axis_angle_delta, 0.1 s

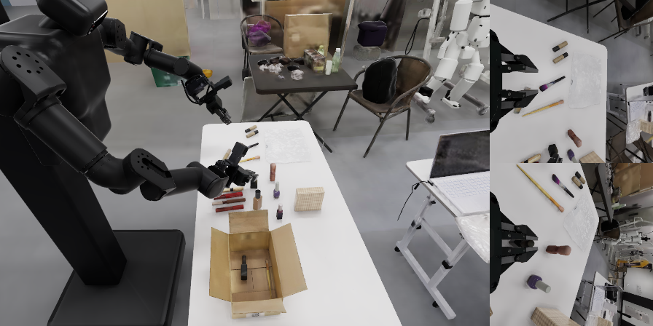R 531 67 68, 64 54 -55, 64 -77 0, 13. L 418 342 171, 57 5 -82, 8 -100 0, 34. Camera 492 -793 860, 0 77 -64, 100 -1 0

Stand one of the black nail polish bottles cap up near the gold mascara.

right position: 0.1 -0.1 0.0; gripper: 2.6
left position: 0.0 0.0 0.0; rotation: -0.80 0.49 0.34 0.1; gripper: 3.4
